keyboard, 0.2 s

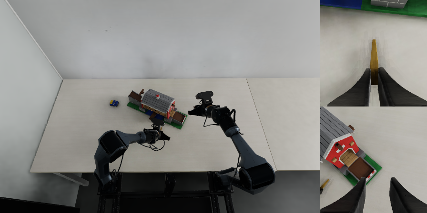R 197 822 504, -23 75 63, 96 8 25, 30. L -15 1043 453, 18 87 46, 93 0 -36, 9. Camera 1070, -1 85 53, 100 1 0

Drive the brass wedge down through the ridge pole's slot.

R> a4 s5 k1 j1 L> a6 r15 w3 i2 e4 j2 x9
